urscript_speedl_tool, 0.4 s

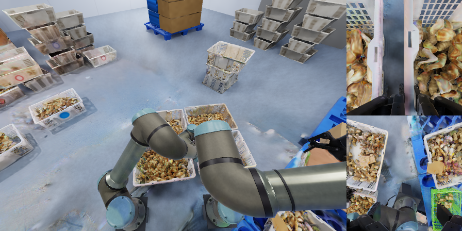R 530 493 169, -19 98 -7, 37 1 -93, 88. L 133 1080 452, 2 98 -20, -99 -1 -12, 16. Camera 1238, -1 78 63, 100 1 0

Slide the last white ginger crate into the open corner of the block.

speedl(in_tool([0.000, 0.000, 0.000, 0.00, 0.00, 0.00]), a=5) # right
rq_move(0) # right
speedl(in_tool([0.000, 0.002, 0.011, 0.00, 0.00, 0.00]), a=5) # left
rq_move(244) # left
